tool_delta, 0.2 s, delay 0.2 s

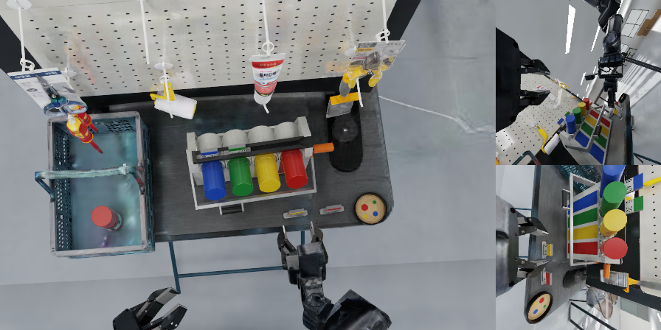R 107 1527 203, -12 51 85, 99 0 14, 55. L -143 1341 43, 76 -26 59, -44 46 77, 35. Camera 1603, 0 97 22, 100 0 0

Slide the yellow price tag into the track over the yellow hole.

R492503505500500500501 L500500500500500500501
